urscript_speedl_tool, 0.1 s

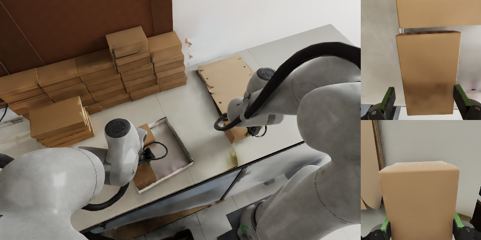R 271 899 490, 0 100 0, 42 0 -91, 78. L -169 897 301, -1 100 0, 88 1 48, 86. Camera 975, 0 86 50, 100 0 0

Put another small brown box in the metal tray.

speedl(in_tool([0.003, 0.000, -0.002, 0.00, 0.00, 0.00]), a=5) # right
rq_move(21) # right
speedl(in_tool([-0.003, 0.003, 0.002, 0.00, 0.00, 0.00]), a=5) # left
rq_move(0) # left
